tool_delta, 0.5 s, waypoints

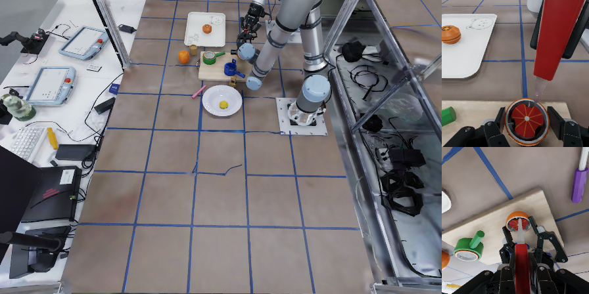R 177 854 1227, -30 79 -52, 87 1 -49, 18. L 159 951 1201, 0 64 77, 100 0 0, 58. Camera 1000, 3 88 48, 100 -3 0

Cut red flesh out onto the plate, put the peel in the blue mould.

R502500504500500500482 L500500500500500500460
